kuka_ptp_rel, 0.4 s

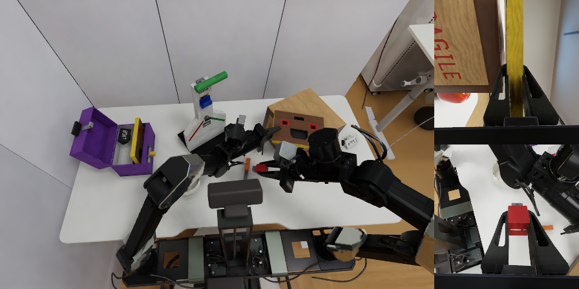R joints 45 74 -74 33 20 -16, 170 -77 264, 31 79 -54, 94 -33 5, 22. L joints -53 130 -82 -45 -13 -86, 348 -165 182, 41 -91 -3, 0 -3 100, 16. Camera -85 49 829, 52 -1 -86, -5 -100 -2

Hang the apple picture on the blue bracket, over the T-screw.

R: GRIP(0.0)
L: PTP_REL {A1 -0.99, A2 -16.16, A3 -4.34, A4 30.35, A5 11.62, A6 16.22}
L: GRIP(0.0)
